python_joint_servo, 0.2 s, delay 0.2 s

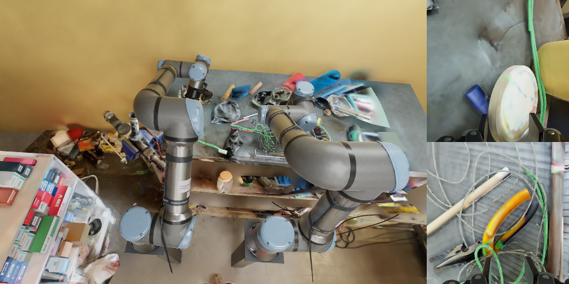R joints -87 -102 -113 -55 90 95, 514 -353 93, 0 0 -100, -100 3 0, 39. L joints -93 -135 -66 -100 104 112, 613 148 54, -49 27 -83, -72 40 56, 49. Camera -167 -18 1088, 51 1 -86, 6 -100 2
right.servo_j([-1.519, -1.776, -1.977, -0.959, 1.575, 1.650])
right.gripper.move(0.039)
left.servo_j([-1.624, -2.363, -1.147, -1.751, 1.816, 1.947])
left.gripper.move(0.049)

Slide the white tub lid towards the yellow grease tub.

right.servo_j([-1.358, -1.970, -1.709, -1.034, 1.575, 1.810])
left.servo_j([-1.623, -2.348, -1.161, -1.753, 1.817, 1.948])
left.gripper.move(0.048)
